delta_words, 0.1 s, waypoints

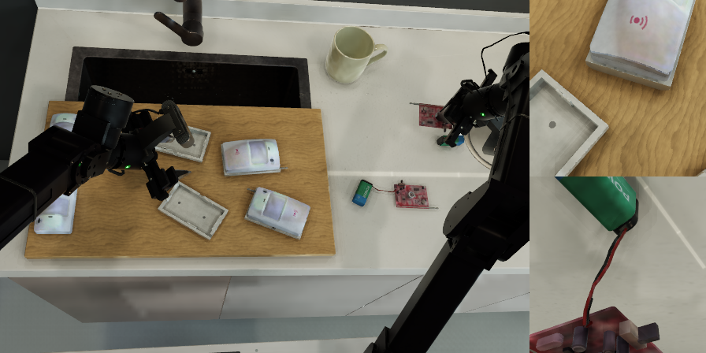R 451 777 502, -22 92 33, -57 16 -81, 12. L -62 779 380, 63 71 32, 44 2 -90, 70. Camera 862, 11 91 41, 99 -12 0

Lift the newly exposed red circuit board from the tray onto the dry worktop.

R left 39 down 35 away 2 tipnear 5 tipleft 2 close 12 L right 28 up 6 away 7 cw 9 tipright 1 close 1
